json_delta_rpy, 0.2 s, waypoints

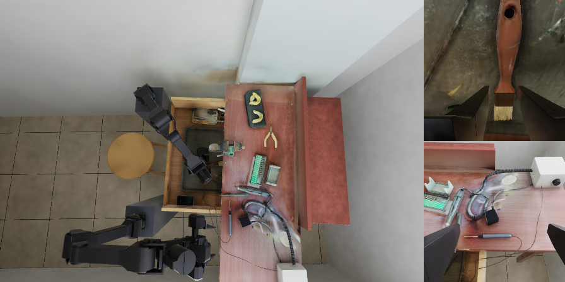R 351 -313 282, 76 -1 -65, 0 -100 1, 86. L 326 -26 -129, 35 4 -94, -13 99 0, 27. Camera 346 -103 1041, -1 18 -98, 100 2 0

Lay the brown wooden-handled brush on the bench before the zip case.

{"right": {"position": {"x": 0.0, "y": 0.0, "z": 0.2}}, "left": {"position": {"x": 0.3, "y": 0.2, "z": -2.8}, "rotation": {"roll": -0.4, "pitch": -0.2, "yaw": -0.6}}}
